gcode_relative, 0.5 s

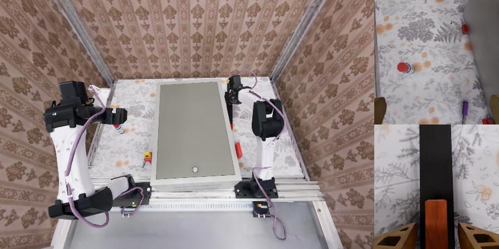R 540 -249 30, 50 -6 -86, -13 -99 -1, 36. L 258 330 306, 58 -8 -81, -13 -99 0, 92. Camera -108 3 845, 50 3 -87, 0 -100 -3

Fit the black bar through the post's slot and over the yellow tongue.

T1 G91 G1 X-0.3 Y-0.3 Z8.9 A-0.1 B0.4 C0.6 S0.0
T2 G91 G1 X0.0 Y0.0 Z0.0 A0.0 B0.0 C0.0 S92.6
